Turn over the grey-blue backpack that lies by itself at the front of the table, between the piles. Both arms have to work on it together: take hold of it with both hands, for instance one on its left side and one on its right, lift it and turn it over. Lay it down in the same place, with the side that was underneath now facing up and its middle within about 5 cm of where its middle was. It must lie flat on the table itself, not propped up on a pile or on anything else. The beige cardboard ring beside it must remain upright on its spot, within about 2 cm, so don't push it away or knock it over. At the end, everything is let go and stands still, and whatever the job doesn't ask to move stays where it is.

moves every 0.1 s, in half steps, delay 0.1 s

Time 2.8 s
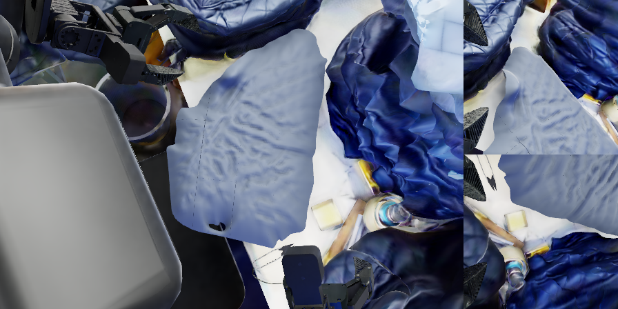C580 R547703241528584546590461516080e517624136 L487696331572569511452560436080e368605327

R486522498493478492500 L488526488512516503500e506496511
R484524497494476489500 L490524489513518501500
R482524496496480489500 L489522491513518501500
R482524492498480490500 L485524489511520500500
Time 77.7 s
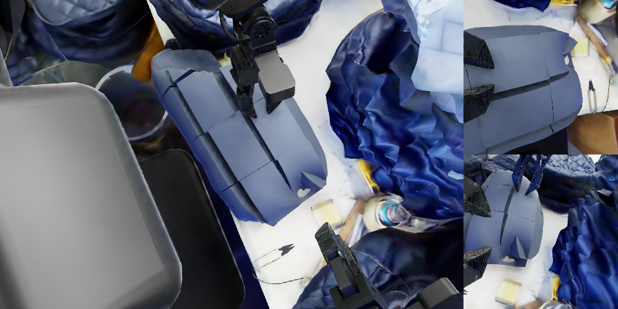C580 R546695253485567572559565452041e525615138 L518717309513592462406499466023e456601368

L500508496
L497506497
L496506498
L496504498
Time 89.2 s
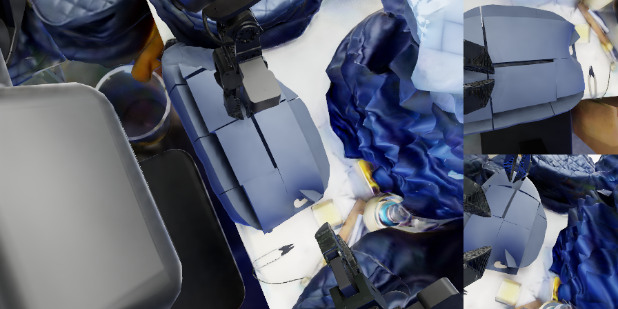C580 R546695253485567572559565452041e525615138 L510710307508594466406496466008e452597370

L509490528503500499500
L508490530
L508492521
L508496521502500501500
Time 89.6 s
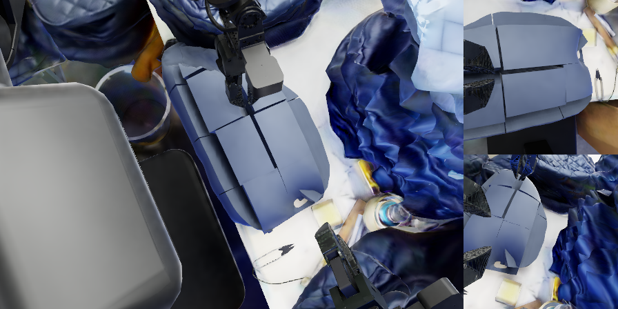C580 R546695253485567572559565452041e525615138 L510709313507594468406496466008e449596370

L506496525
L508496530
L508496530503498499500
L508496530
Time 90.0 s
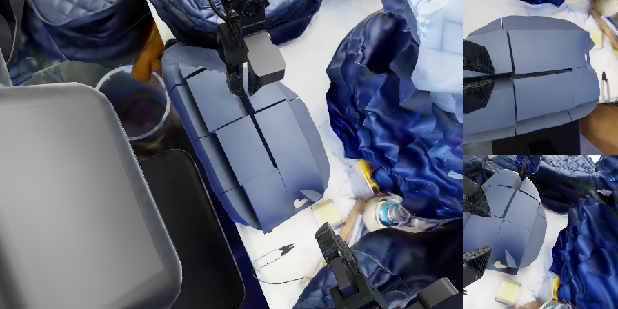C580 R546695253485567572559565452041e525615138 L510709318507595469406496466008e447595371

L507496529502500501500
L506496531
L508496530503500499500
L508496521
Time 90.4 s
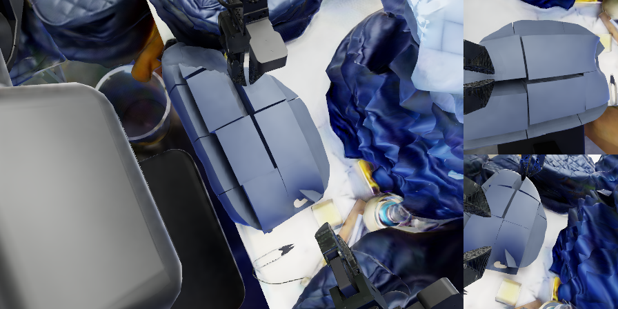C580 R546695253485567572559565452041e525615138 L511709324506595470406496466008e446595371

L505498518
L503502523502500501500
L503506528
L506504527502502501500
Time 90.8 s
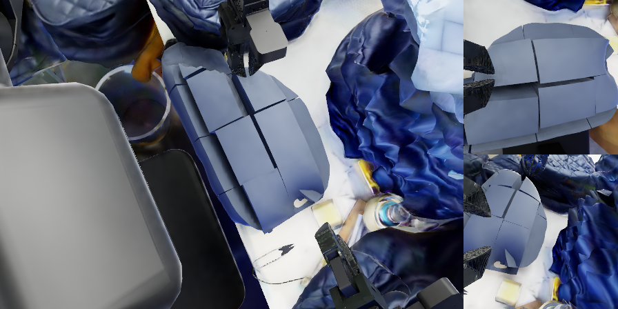C580 R546695253485567572559565452041e525615138 L511710329505596472406495466008e445595371

L503504528
L502506529502500501500
L502506529504498500500
L503502517
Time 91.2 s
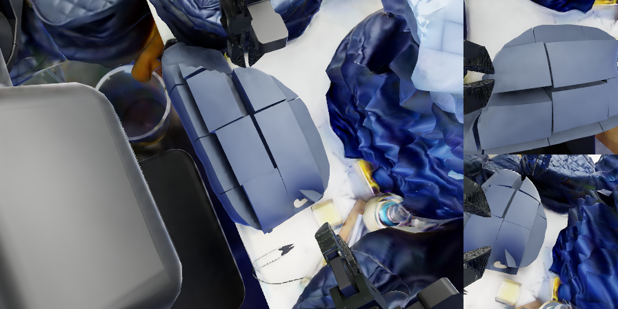C580 R546695253485567572559565452041e525615138 L510712334504596473406495466008e444595371

L501508512
L502518516
L499524517
L498526514
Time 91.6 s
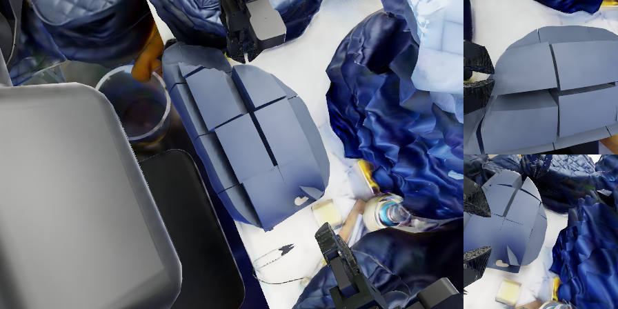C580 R546695253485567572559565452041e525615138 L510714336505596473406496466008e444596371

L494532519
L500500500500500500500
L500500500
L497492501
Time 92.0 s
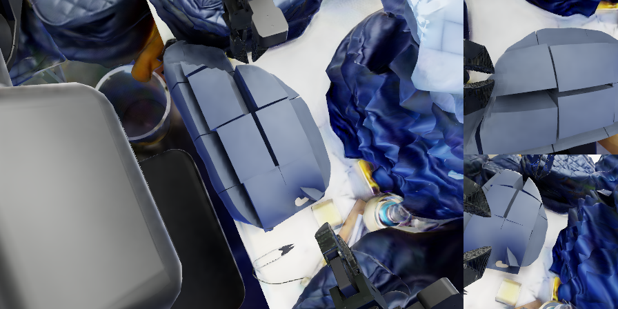C580 R546695253485567572559565452041e525615138 L512714336506596472406496467009e444596371

L497490503
L501494503
L504496500
L505496498
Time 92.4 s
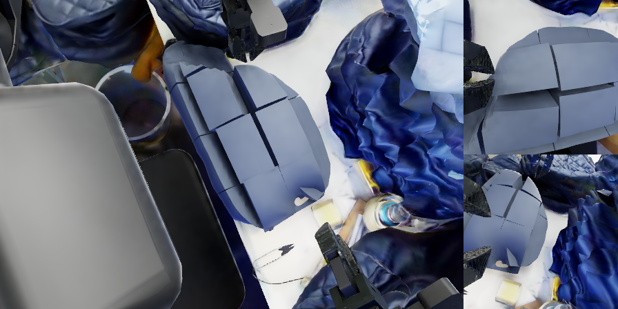C580 R546695253485567572559565452041e525615138 L511714337505596472406496466008e444596371

L505496498
L505496498
L499480497504502502500
L493466497507502503500
L486470496505500502500
L478480499504500502500
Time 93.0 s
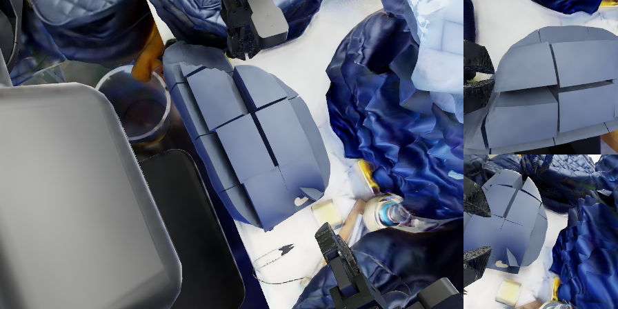C580 R546695253485567572559565452041e525615138 L509709336503597476406495467008e442594371

L473486501504500502500
L474486499504500502500
L474486499504500502500
L486490498
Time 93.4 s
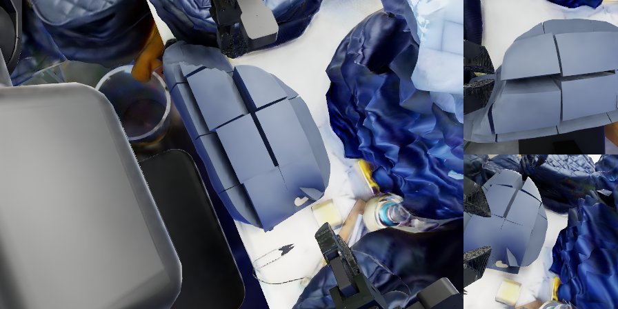C580 R546695253485567572559565452041e525615138 L504706337502598479406495467008e438593372

L483496499502500501500
L475498502
L469498501501500503500
L471498502503500503500
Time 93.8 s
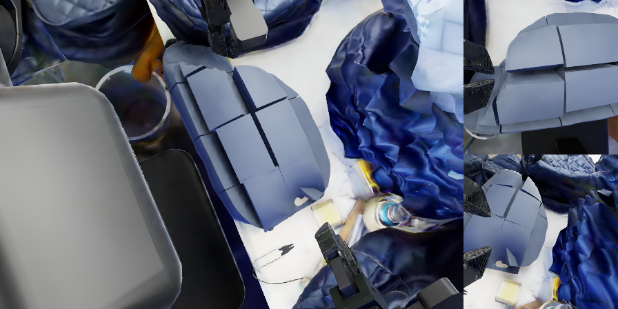C580 R546695253485567572559565452041e525615138 L499706337501598480406494467008e433594372

L471498500
L470498498502500501500
L470498500504498502500
L476498500
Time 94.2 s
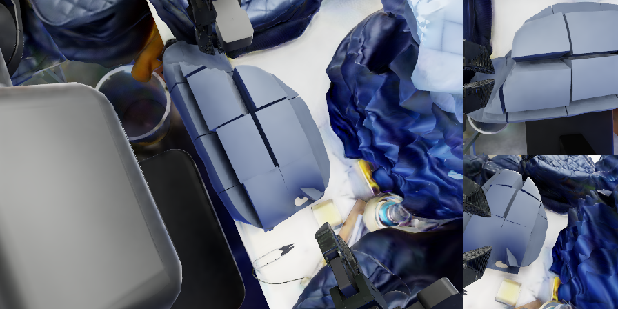C580 R546695253485567572559565452041e525615138 L493706337500599483406494466008e427595371

L478502501
L474504504501500503500
L470506504
L472506505502500501500
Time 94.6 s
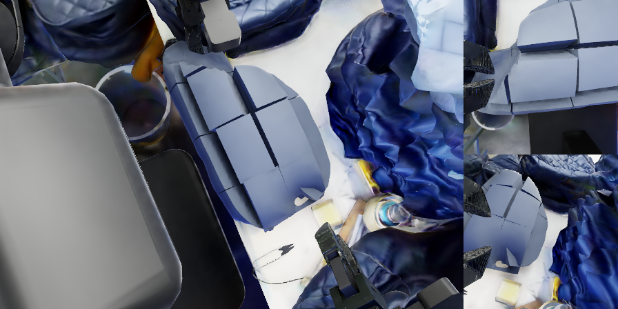C580 R546695253485567572559565452041e525615138 L488706339499599484406493466008e423596370

L470506504
L470504504502500501500
L472504503501500503500
L473506501501500503500
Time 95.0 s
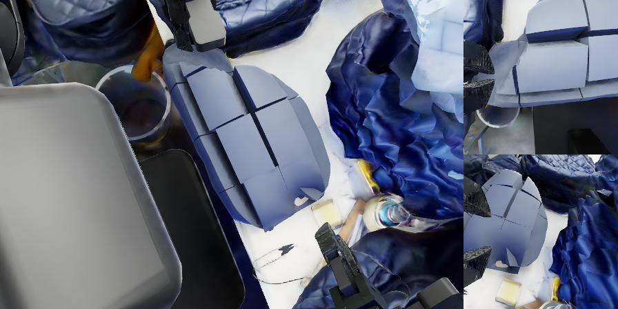C580 R546695253485567572559565452041e525615138 L483707340498599486406493466008e416598369

L481504503
L480506500
L483508503
L481510503
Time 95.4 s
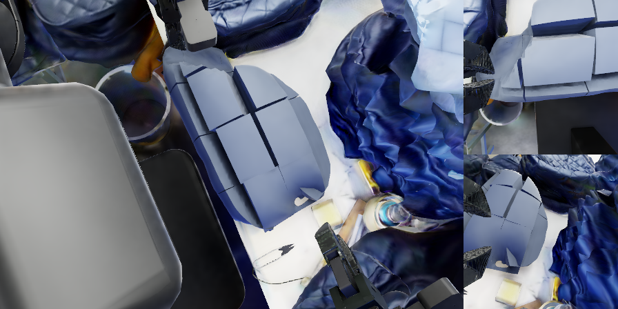C580 R546695253485567572559565452041e525615138 L479708341498599486406493467008e412599368

L483510503
L483508503
L485506504
L487506505
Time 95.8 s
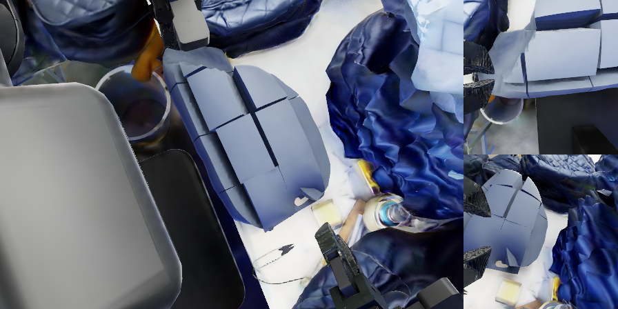C580 R546695253485567572559565452041e525615138 L476710342497599486406493467008e408601366

L488506503
L488506503
L488506501
L489506504
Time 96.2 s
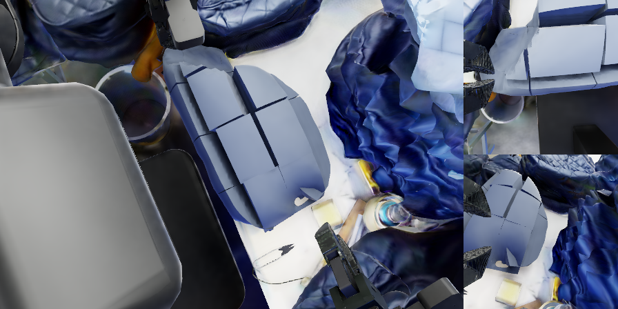C580 R546695253485567572559565452041e525615138 L475710342498599486406493466008e406601365

L489506504
L490508502
L490508502
L492508503
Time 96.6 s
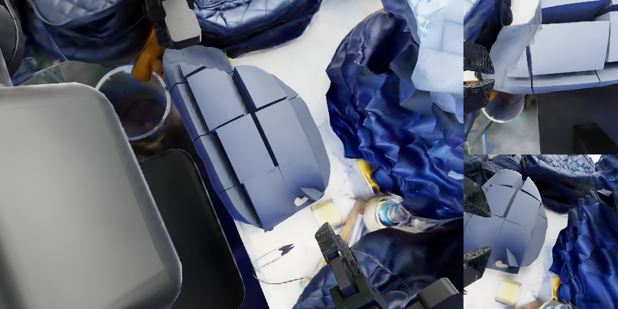C580 R546695253485567572559565452041e525615138 L474712343497599486406493467008e405601365

L492510503
L492510503
L492508503
L495504502
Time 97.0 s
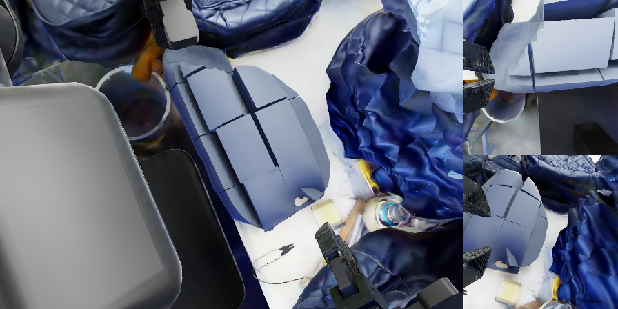C580 R546695253485567572559565452041e525615138 L473713344497599486406493467008e405602365

hold
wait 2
L499504502
L499508502
L499510502
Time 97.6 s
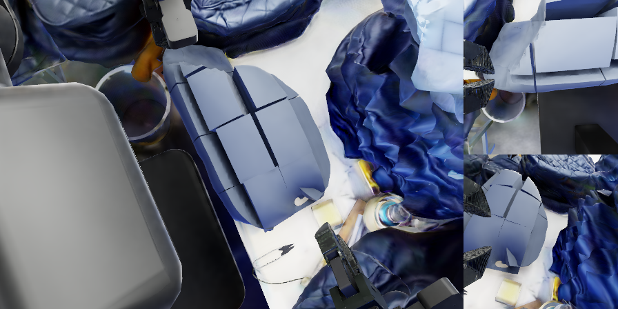C580 R546695253485567572559565452041e525615138 L472714344498599486406493466008e405602365

L499510502
L499510502
L497510501
L497510501
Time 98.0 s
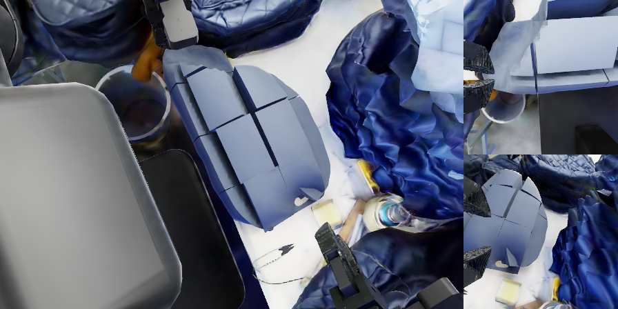C580 R546695253485567572559565452041e525615138 L472716345498599486406493466008e406601365

L497510501
L499510502
L499510502
L500508500
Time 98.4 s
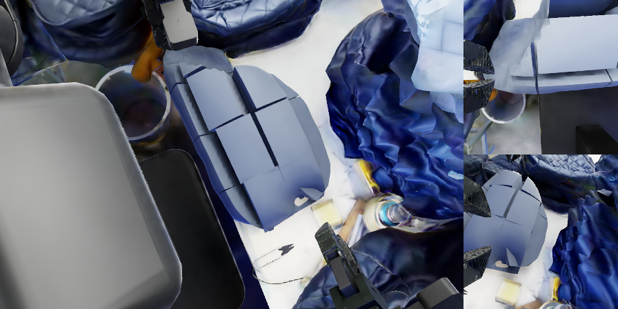C580 R546695253485567572559565452041e525615138 L472718345497599486406493466008e408601366

L500508500
L499510502
L499510502
L499510502
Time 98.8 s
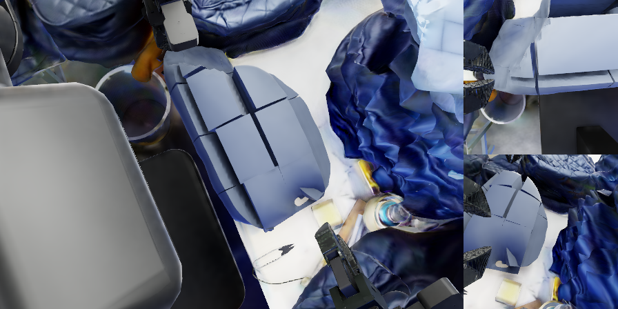C580 R546695253485567572559565452041e525615138 L472720345497599486406493466008e409601367

L499510502
L499510502
L499510502
L499510502
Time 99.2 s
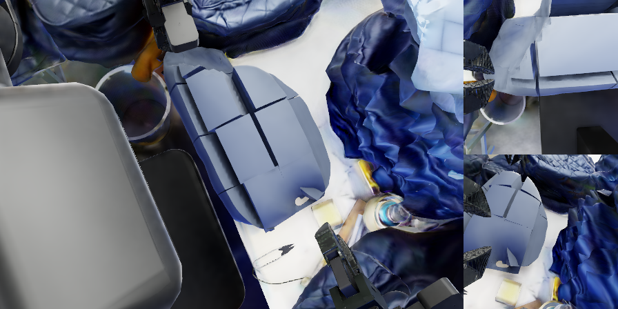C580 R546695253485567572559565452041e525615138 L472721345497599486406493466008e411601367

L499512502
L499512502
L501510503
L501508503
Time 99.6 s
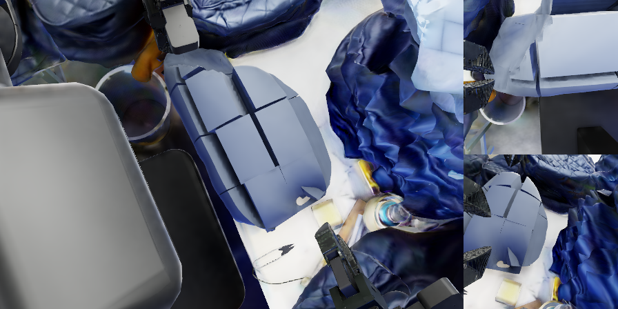C580 R546695253485567572559565452041e525615138 L472723346497599486406492466008e414600368

L501508503
L501510503
L501512503
L500512504
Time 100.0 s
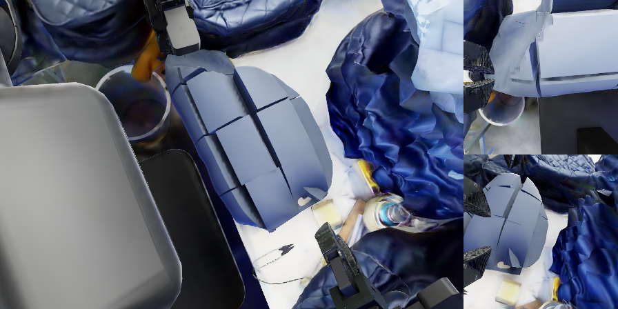C580 R546695253485567572559565452041e525615138 L473725345497599485406493466008e416600369

L500512504
L500512504
L502512505
L500510504
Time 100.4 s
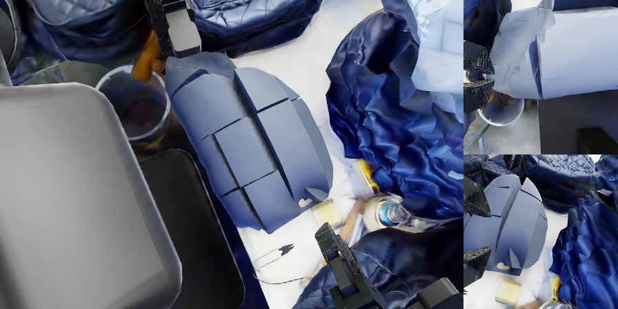C580 R546695253485567572559565452041e525615138 L473727345497599485406492466007e418600369

L500500500
L500500500500500500500
hold
hold
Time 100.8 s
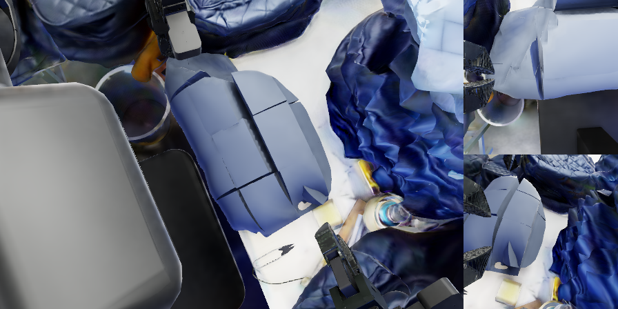C580 R546695253485567572559565452041e525615138 L473727344497599485406492467007e419599370

hold
hold
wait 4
L495486502
L488474503
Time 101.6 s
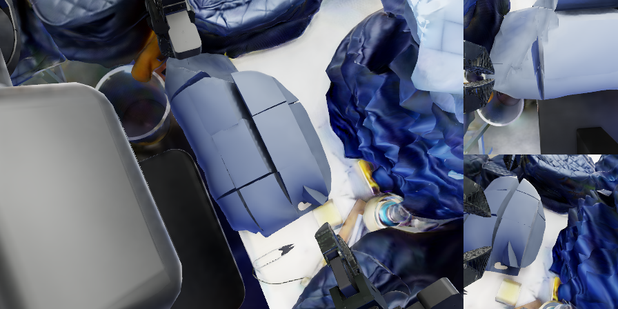C580 R546695253485567572559565452041e525615138 L472726345497599486406492467007e416600369

L482476501
L479484502
L479486504
L479488504
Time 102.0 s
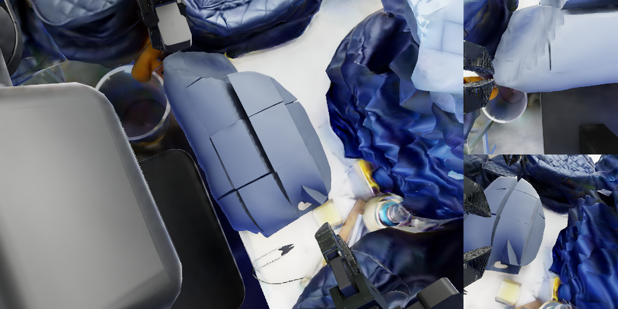C580 R546695253485567572559565452041e525615138 L468722347497599486406492467007e406602365

L477490503
L479494504
L480500504
L482504505
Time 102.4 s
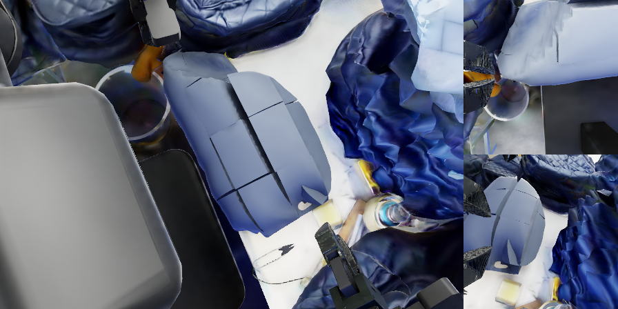C580 R546695253485567572559565452041e525615138 L463722349498599485406493467007e399603361

L480504504
L482502505
L485502504
L488502503
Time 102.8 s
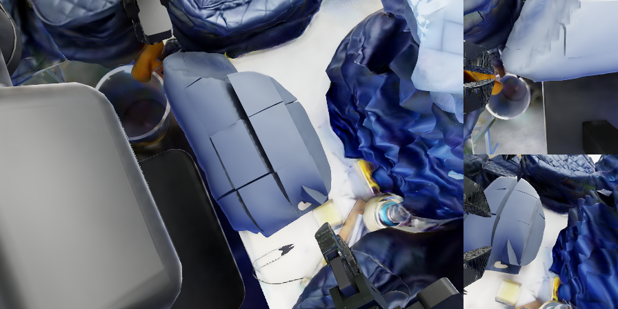C580 R546695253485567572559565452041e525615138 L461722350498599485406493467007e396603360

L488502503
L490500502
L494502499
L495506498
